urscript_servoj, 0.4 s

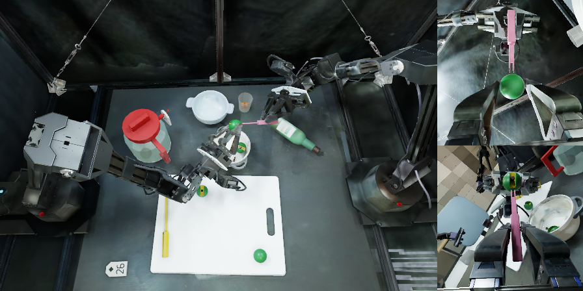R joints -62 26 26 80 94 -98, 181 -125 146, -63 77 -5, 58 43 -70, 13. L joints -3 31 28 -50 -81 155, 144 -35 171, 72 -67 19, 55 38 -75, 35. Camera -223 11 811, 44 0 -90, -3 -100 -1
servoj([-1.0815, 0.4501, 0.4586, 1.4026, 1.6358, -1.7144]) # right
rq_move(204) # right
servoj([-0.0516, 0.5462, 0.4828, -0.8745, -1.4211, 2.7091]) # left
rq_move(115) # left

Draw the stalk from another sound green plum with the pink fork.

servoj([-1.0575, 0.4451, 0.4538, 1.4287, 1.6224, -1.7057]) # right
rq_move(255) # right
servoj([-0.0516, 0.5445, 0.4856, -0.8748, -1.4206, 2.7093]) # left
rq_move(130) # left
